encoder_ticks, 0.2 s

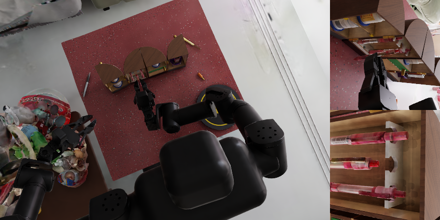R joints -41 -9 98 -75 -66 -19 -74, 466 43 98, 90 -6 -44, -6 -100 1, 9. L joints -50 90 -92 -100 54 -26 -36, 358 293 223, 36 -81 -47, -92 -40 0, 17. Camera 138 42 1349, 12 -5 -99, -38 -92 0
1582,1951,3166,1191,1293,1835,1202,9,1484,3077,1000,905,2662,1756,1636,17

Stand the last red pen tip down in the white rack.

1601,1962,3141,1210,1311,1836,1206,0,1484,3077,1000,905,2662,1756,1636,17
